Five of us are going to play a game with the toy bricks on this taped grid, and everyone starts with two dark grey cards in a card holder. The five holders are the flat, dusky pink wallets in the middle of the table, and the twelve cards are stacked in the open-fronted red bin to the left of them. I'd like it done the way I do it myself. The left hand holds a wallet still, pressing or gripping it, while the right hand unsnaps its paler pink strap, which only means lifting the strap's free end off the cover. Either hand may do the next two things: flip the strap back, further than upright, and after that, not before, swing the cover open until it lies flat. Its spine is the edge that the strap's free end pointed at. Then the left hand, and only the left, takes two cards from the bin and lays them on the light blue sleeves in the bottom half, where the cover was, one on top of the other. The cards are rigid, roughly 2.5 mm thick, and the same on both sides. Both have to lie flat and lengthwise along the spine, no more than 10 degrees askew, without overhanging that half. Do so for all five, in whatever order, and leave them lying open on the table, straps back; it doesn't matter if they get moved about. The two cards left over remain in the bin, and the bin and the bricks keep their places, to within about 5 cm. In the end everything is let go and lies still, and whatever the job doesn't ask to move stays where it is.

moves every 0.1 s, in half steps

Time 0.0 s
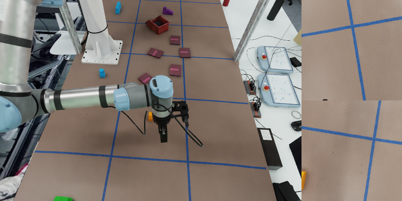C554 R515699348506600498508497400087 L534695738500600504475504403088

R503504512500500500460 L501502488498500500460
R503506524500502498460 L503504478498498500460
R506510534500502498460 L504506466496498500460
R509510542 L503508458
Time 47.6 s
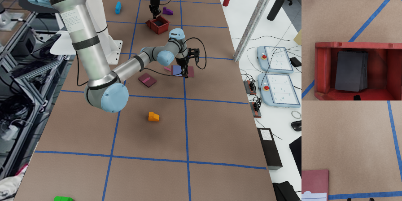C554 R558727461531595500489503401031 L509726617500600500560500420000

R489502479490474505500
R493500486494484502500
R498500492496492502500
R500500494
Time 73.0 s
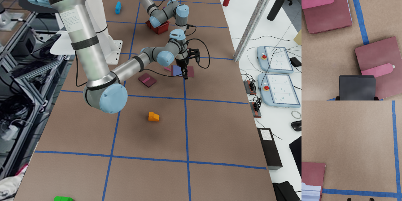C554 R557727459529596499497500400031 L552741531503600497595496469053

L493492280496460498490
L486484302496464500490
L480480327496468500490
L479478355496474500490
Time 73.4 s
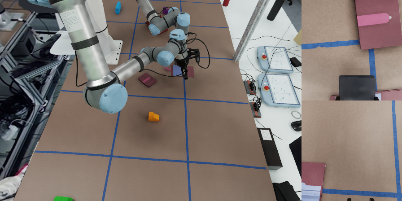C554 R557727459529596499497500400031 L551739507504600496599495485053

L479478385496478500490
L483482417496484500490
L487488447498490500490
L490494467
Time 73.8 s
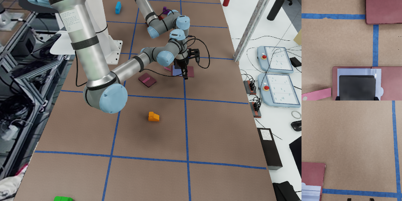C554 R557727459529596499497500400031 L550737496504600495600495492053

L493498480
L493498488
L494500492
L496500494
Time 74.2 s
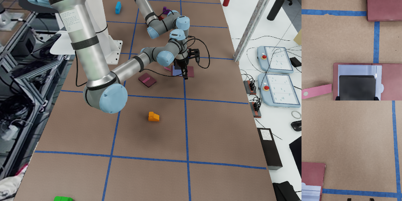C554 R557727459529596499497500400031 L549737495504600495600495493053

L496500494
L496500494
L496500496
L496500496
L496500496
L496500496
L496500496
L498500496
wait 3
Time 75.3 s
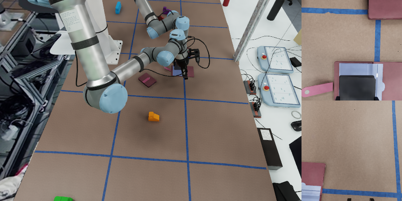C554 R557727459529596499497500400031 L549737494504600495600495493053

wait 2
L500512502
L500524504
L500528504500502500490
L500534502
L500538502
